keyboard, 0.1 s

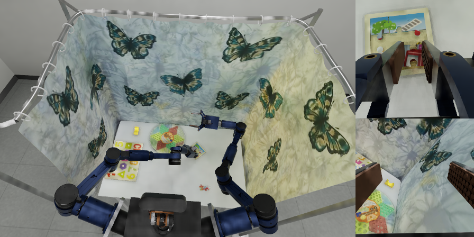R 102 1065 728, -99 1 17, 12 -66 74, 75. L 157 1353 623, 47 83 31, 55 0 -84, 21. Camera 1390, 1 82 57, 100 -2 0

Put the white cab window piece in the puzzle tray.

L> a1 w6 x3
